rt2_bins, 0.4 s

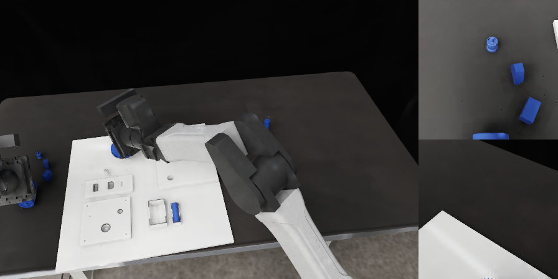R 504 149 51, 69 55 -48, 62 -78 -1, 30. L 397 382 27, 71 4 -71, 5 -100 0, 30. Camera -117 0 707, 68 -9 -73, -14 -99 -1

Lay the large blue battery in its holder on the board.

0 129 129 125 128 128 128 255 128 128 128 128 128 128 255
